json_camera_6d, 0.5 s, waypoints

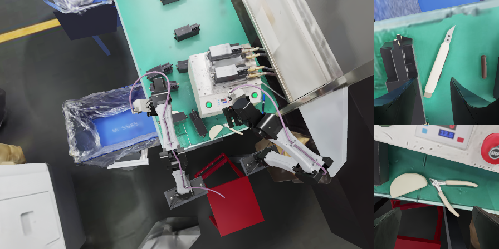R 220 -46 902, -26 -37 89, 88 -47 6, 76. L -146 -78 1012, -43 15 89, -16 -98 9, 36. Camera 1117, 0 -16 -99
{"right": {"position": [0.220, -0.046, 0.902], "rotation": [-0.402, -0.800, -0.444, 0.878, -0.475, 0.060], "gripper": 0.076}, "left": {"position": [-0.146, -0.078, 1.012], "rotation": [-0.889, 0.107, -0.446, -0.162, -0.983, 0.086], "gripper": 0.036}}

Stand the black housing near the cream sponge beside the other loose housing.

{"right": {"position": [0.151, -0.018, 0.951], "rotation": [-0.350, -0.781, -0.517, 0.902, -0.429, 0.037], "gripper": 0.075}, "left": {"position": [-0.171, -0.101, 1.011], "rotation": [-0.910, -0.118, -0.398, 0.058, -0.986, 0.158], "gripper": 0.035}}
